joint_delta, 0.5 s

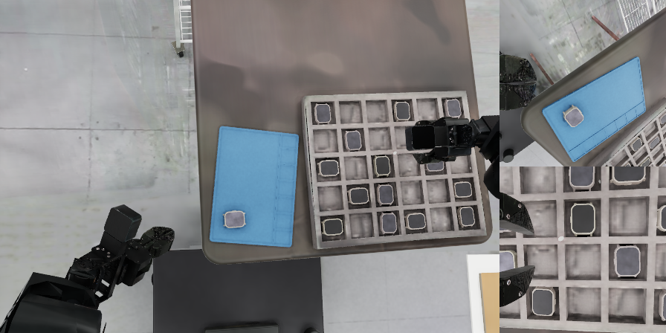R joints -43 -49 71 -74 15 21 52, 446 -360 -92, 9 1 -100, 99 6 9, 44. L joints 29 37 -2 -111 21 44 -32, 247 232 -83, 28 -52 -81, -56 -77 30, 0. Camera 281 190 843, 12 -15 -98, -2 -99 14

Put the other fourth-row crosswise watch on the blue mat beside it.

R473551474730532335484499
